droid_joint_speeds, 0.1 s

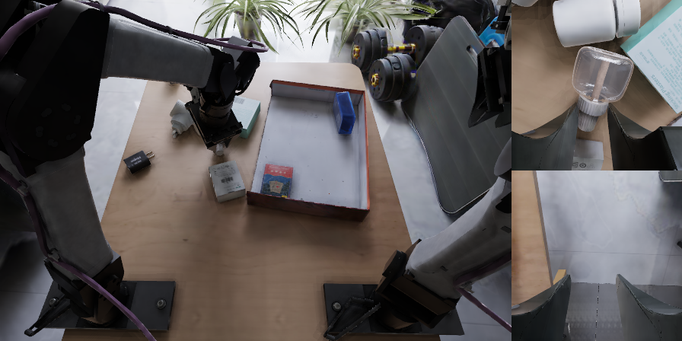R joints -36 89 82 -64 -14 -34, 273 -402 171, 40 0 -92, 0 -100 0, 44. L joints -30 107 68 -37 -21 -58, 333 76 25, 38 20 -90, 50 -87 2, 28. Camera -107 -14 547, 58 1 -82, 1 -100 0

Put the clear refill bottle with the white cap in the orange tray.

[0.00, 0.00, 0.00, 0.00, 0.00, 0.00, 0.48, 0.00, -0.36, 0.52, -0.80, 0.01, 0.02, 1.00]
